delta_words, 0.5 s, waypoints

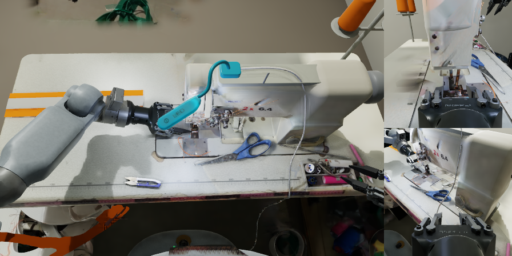R 394 588 162, -56 62 56, 71 0 70, 36. L 24 723 345, 94 35 1, 1 0 -100, 49. Camera 756, 4 91 41, 100 -5 0

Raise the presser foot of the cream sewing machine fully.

R right 0 open 1 L right 51 up 4 near 50 ccw 16 tipleft 2 open 8
